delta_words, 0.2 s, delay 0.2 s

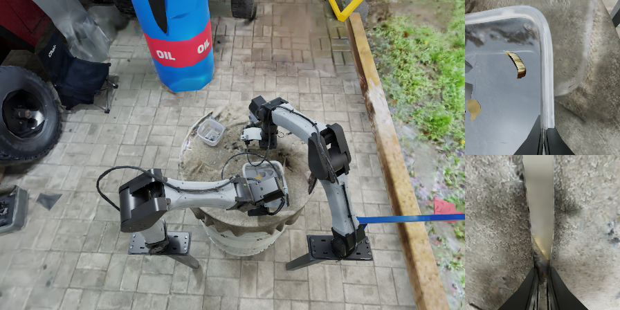R 132 866 515, 2 100 0, 4 -1 100, 11. L 97 821 276, 32 90 30, 8 29 -95, 2. Camera 891, -1 88 48, 100 1 0

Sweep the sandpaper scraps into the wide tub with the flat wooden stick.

R right 2 down 9 near 4 tipnear 1 close 11 L right 21 down 15 near 5 tipnear 5 cw 6 tipright 3 close 2
